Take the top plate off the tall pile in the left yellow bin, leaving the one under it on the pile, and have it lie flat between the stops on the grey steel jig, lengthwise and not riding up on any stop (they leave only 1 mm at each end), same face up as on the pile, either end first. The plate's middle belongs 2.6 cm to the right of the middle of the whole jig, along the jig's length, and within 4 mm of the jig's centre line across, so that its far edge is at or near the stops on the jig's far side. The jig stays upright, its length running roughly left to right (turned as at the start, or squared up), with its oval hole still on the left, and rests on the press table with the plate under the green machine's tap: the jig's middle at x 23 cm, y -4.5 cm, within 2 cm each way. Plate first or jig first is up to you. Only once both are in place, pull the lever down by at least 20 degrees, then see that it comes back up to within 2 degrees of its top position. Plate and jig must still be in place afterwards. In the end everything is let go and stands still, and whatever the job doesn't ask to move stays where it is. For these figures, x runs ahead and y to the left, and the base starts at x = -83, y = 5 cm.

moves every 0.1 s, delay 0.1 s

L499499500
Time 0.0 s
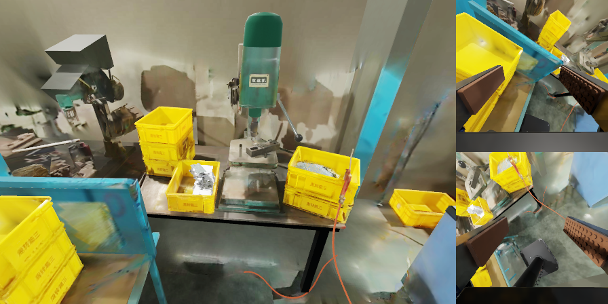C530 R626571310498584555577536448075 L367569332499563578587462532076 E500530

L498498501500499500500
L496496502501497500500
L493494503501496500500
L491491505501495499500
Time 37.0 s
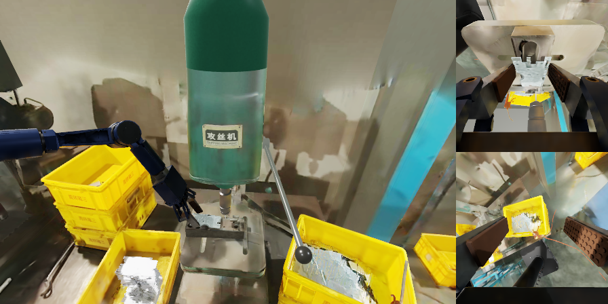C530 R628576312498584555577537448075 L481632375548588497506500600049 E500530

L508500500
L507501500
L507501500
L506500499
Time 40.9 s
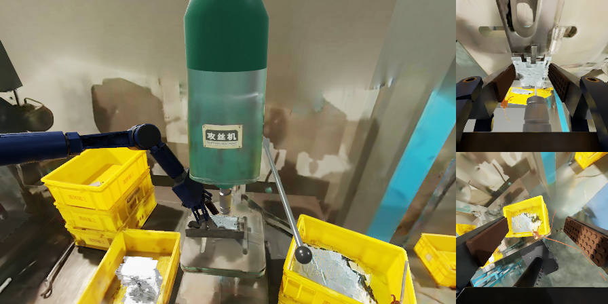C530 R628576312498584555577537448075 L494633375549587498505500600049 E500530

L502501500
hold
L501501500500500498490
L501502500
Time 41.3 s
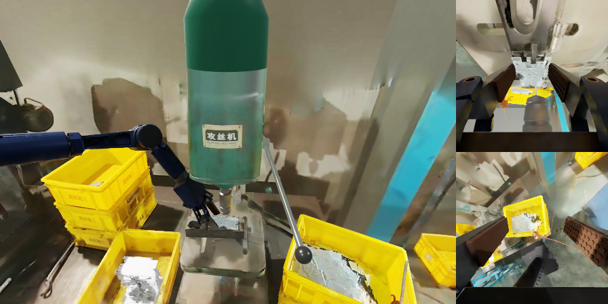C530 R628576312498584555577537448075 L494633375549587498505500600049 E500530

L500502500500500497490
L500501500
L499502500500500498490
L500502500500500497490
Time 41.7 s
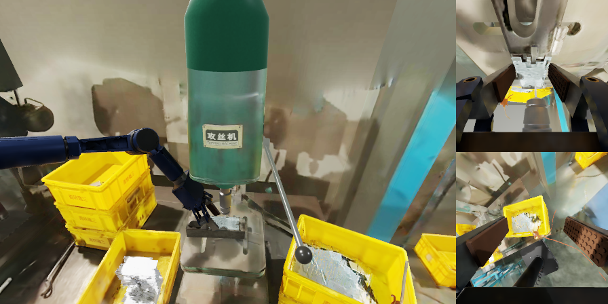C530 R628576312498584555577536448075 L495634375552585498505499600049 E500530

L499503500499500497490
L499502500
hold
hold
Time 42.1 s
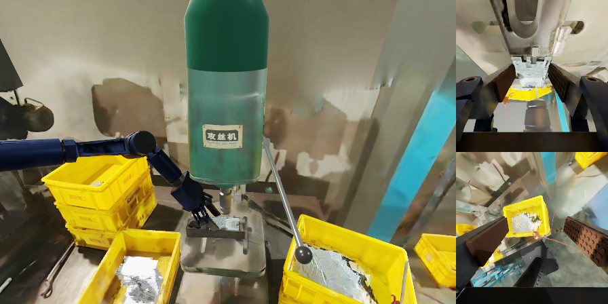C530 R628576312498584555577536448075 L495635375555583497506500600049 E500530

hold
hold
L500500500500500499516
L500500500500500499516
L499500500500500500513
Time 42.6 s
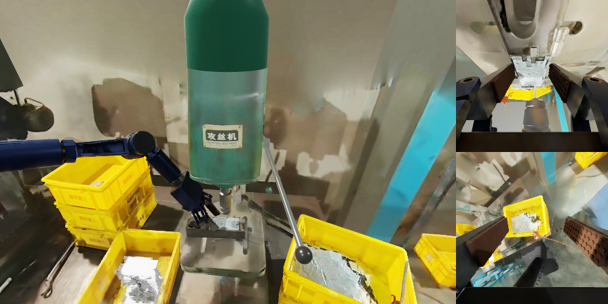C530 R628576312498584555577536448075 L495635375556583497505500600056 E500530

hold
hold
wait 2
L496494500
L492488500
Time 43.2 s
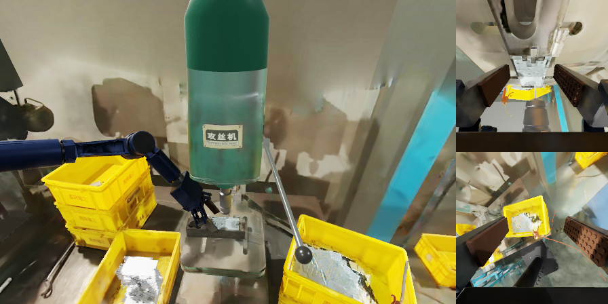C530 R628576312498584555577536448075 L494634375556583497505500600063 E500530

L484485501
L478484502
L472482503
L468479502
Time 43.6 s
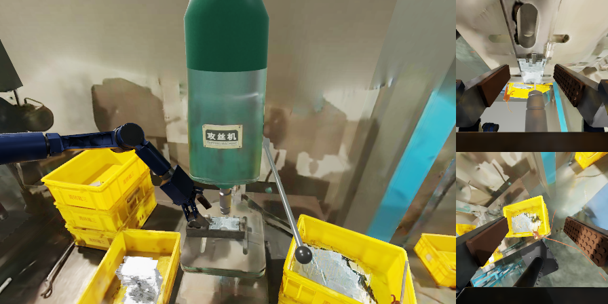C530 R628576312498584555577536448075 L487628375555583497505500600063 E500530

L472481503
L476484503
L482489502
L488493501
